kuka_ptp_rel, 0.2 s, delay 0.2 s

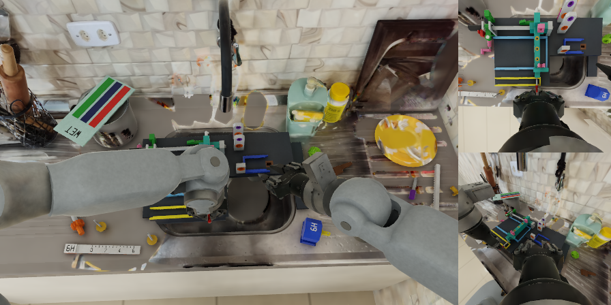R joints -111 -23 71 124 109 -30 12, 496 -166 178, 59 42 -69, 57 -82 0, 35. L joints -57 -80 100 -98 158 17 -56, 414 -23 90, 6 -1 -100, 2 -100 1, 8. Camera 126 -62 952, 48 -2 -88, -4 -100 0

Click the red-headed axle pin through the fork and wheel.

R: GRIP(34.4)
L: PTP_REL {A1 0.15, A2 -0.01, A3 0.08, A4 0.48, A5 0.07, A6 0.34, A7 -0.06}
L: GRIP(0.0)
